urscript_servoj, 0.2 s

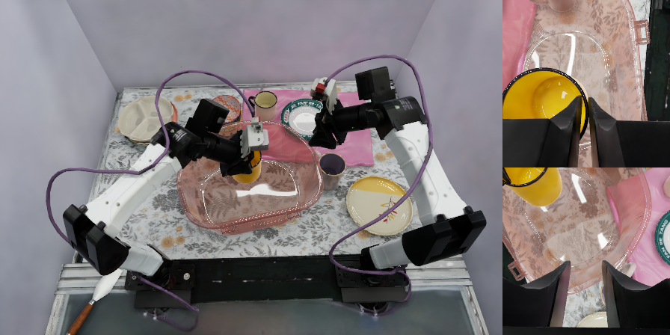R joints 14 80 91 -61 -42 -33, 285 -133 309, 30 76 -58, 91 -41 -6, 32. L joints -38 80 83 -54 34 35, 218 35 263, 8 -76 -65, -100 -9 -2, 6. Camera -208 18 982, 51 1 -86, -1 -100 -2
servoj([0.2439, 1.4004, 1.5861, -1.0710, -0.7322, -0.5834]) # right
rq_move(165) # right
servoj([-0.6703, 1.4001, 1.4483, -0.9403, 0.5880, 0.6073]) # left
rq_move(237) # left

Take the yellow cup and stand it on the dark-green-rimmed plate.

servoj([0.3915, 1.5903, 1.8248, -1.2199, -0.8110, -0.7083]) # right
rq_move(166) # right
servoj([-0.7577, 1.4818, 1.5188, -0.9685, 0.6589, 0.6719]) # left
rq_move(255) # left
